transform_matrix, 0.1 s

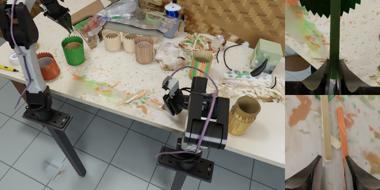R 214 -167 49, 27 81 -52, 96 -28 6, 28. L 346 348 226, 15 -12 -98, 92 -35 18, 10. Camera -362 -270 852, 58 21 -79, 34 -94 0
right matrix: 0.099 0.958 0.268 0.214 0.510 -0.280 0.813 -0.167 0.854 0.056 -0.517 0.049; gripper: 0.028
left matrix: 0.369 0.917 0.152 0.346 0.928 -0.354 -0.117 0.348 -0.054 0.184 -0.981 0.226; gripper: 0.010

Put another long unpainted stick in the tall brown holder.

right matrix: 0.008 0.960 0.281 0.223 0.453 -0.254 0.855 -0.156 0.892 0.121 -0.437 0.055; gripper: 0.029
left matrix: 0.379 0.899 0.217 0.354 0.924 -0.355 -0.142 0.355 -0.051 0.254 -0.966 0.227; gripper: 0.000
